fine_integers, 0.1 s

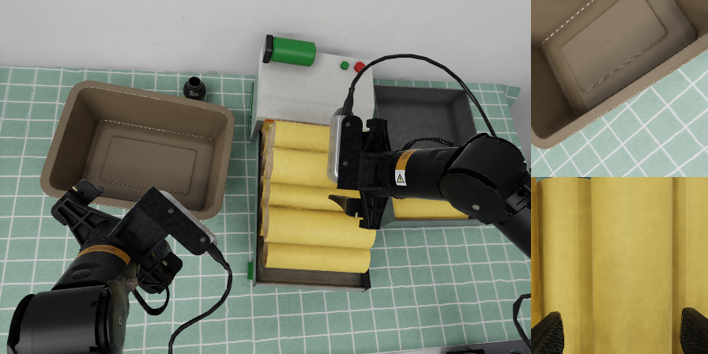R 329 -7 229, 33 27 -90, 94 -9 32, 64. L 266 289 234, 53 -1 -85, -61 -70 -37, 100. Camera 156 206 733, 31 -19 -93, -7 -98 17
32931,-690,22917,21946,20952,6805,6405,26576,28877,23409,-26139,11064,-7580,9951

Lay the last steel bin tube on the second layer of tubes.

31113,-3685,27036,21868,20966,7810,6343,26559,28885,23394,-26126,11088,-7559,9980
